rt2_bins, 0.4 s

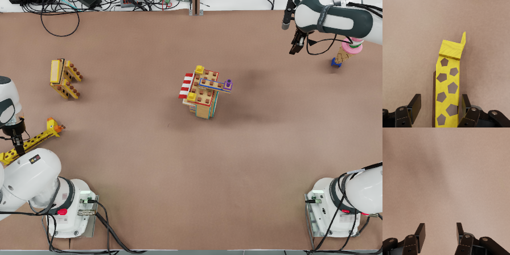R 580 -395 202, 0 1 -100, 96 -29 0, 50. L 193 767 45, -43 27 -86, 81 55 -23, 63. Camera -89 23 1038, 35 1 -94, 0 -100 -1

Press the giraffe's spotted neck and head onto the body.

0 128 128 128 128 128 128 115 128 128 127 128 128 127 101
